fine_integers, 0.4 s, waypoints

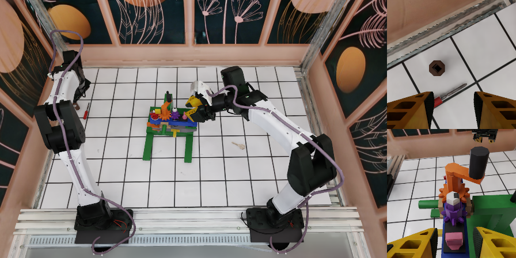R 314 2 254, 4 91 -40, 100 -7 -4, 33. L 493 476 112, 30 41 -86, 88 -48 8, 36. Camera -167 -5 967, 49 -1 -87, -1 -100 1
31354,199,25380,-15773,-14354,-9841,3308,49287,47587,11165,-24349,-14860,-7228,3578

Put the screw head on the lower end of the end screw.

31352,201,25383,-15770,-14355,-9843,3426,47853,48629,8899,-23830,-14802,-6106,3626
